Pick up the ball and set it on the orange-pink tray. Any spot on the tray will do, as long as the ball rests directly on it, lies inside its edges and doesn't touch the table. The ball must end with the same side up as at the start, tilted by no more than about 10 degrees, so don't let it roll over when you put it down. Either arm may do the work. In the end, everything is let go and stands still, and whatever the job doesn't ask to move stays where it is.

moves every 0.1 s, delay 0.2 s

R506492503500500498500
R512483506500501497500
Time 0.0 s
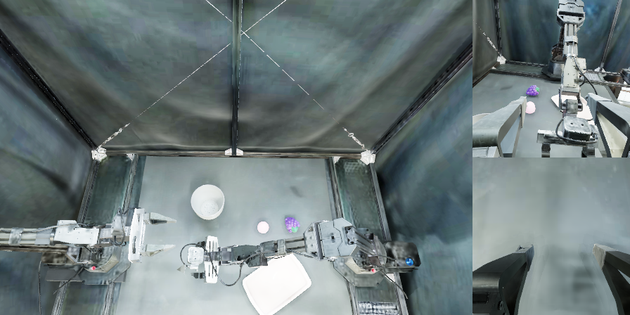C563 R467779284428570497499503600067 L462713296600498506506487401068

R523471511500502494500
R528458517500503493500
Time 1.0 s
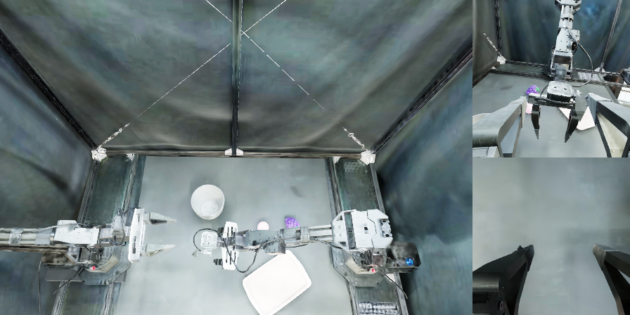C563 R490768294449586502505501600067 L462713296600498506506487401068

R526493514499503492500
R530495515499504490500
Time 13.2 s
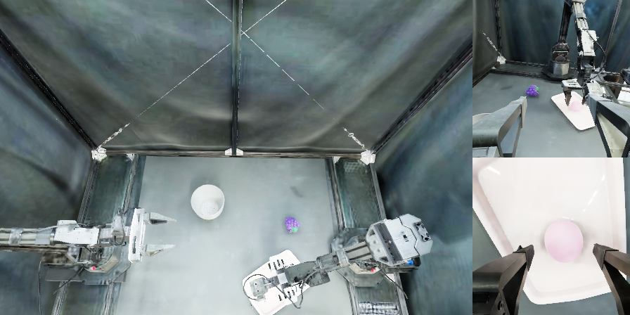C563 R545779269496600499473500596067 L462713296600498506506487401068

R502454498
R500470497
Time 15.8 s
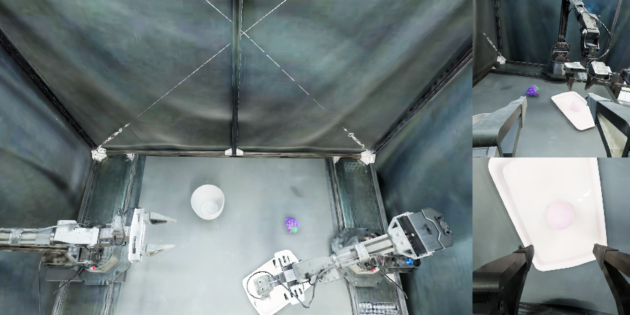C563 R546763269494600499473500596067 L462713296600498506506487401068

done
